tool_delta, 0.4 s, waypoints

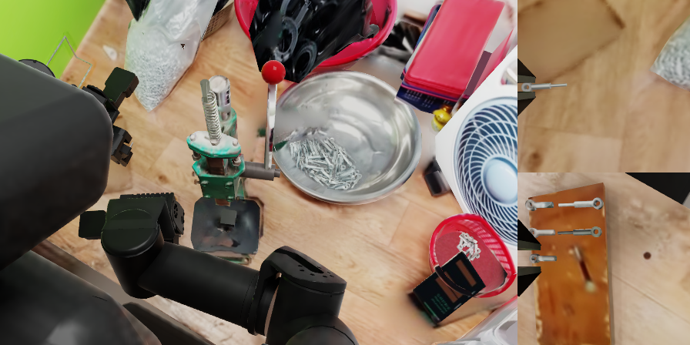R -170 916 291, 4 99 11, -3 -11 99, 17. L -289 905 469, 5 99 12, 92 0 -38, 9. Camera 947, 0 90 43, 100 0 0

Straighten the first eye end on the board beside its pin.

R499502476500500500500 L500500500500500500491
